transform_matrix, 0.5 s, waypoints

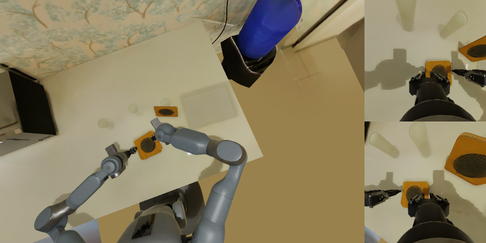R 467 -61 42, 4 29 -96, 33 -91 -26, 20. L 423 82 43, 22 -22 -95, 25 -93 27, 18. Camera 371 -217 1273, 12 -3 -99, -24 -97 0
right matrix: 0.942 0.332 0.041 0.467 0.307 -0.906 0.293 -0.061 0.135 -0.263 -0.955 0.042; gripper: 0.020
left matrix: 0.943 0.252 0.216 0.423 0.298 -0.930 -0.216 0.082 0.147 0.268 -0.952 0.043; gripper: 0.018

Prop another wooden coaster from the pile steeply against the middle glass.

right matrix: 0.943 0.330 0.046 0.476 0.305 -0.909 0.285 -0.058 0.136 -0.254 -0.958 0.021; gripper: 0.019
left matrix: 0.943 0.256 0.211 0.431 0.300 -0.930 -0.213 0.082 0.141 0.264 -0.954 0.020; gripper: 0.017
